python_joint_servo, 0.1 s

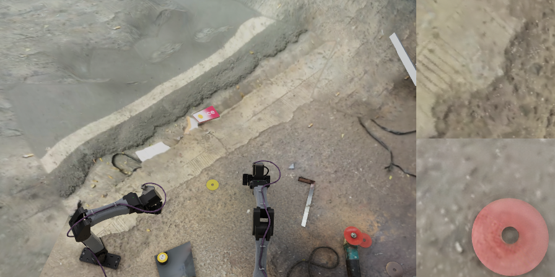R joints 11 140 115 -26 2 1, 609 -282 49, 62 9 -78, 17 -99 2, 93. L joints -46 84 69 -56 -24 -47, 269 214 156, 51 6 -86, 9 -100 -1, 92. Camera -558 -292 1995, 57 14 -81, 24 -97 0
right.servo_j([0.200, 2.442, 2.003, -0.449, 0.033, 0.013])
right.gripper.move(0.093)
left.servo_j([-0.806, 1.466, 1.213, -0.976, -0.418, -0.825])
left.gripper.move(0.092)

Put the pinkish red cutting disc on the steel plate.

right.servo_j([0.172, 2.487, 2.079, -0.513, 0.021, -0.001])
left.gripper.move(0.093)
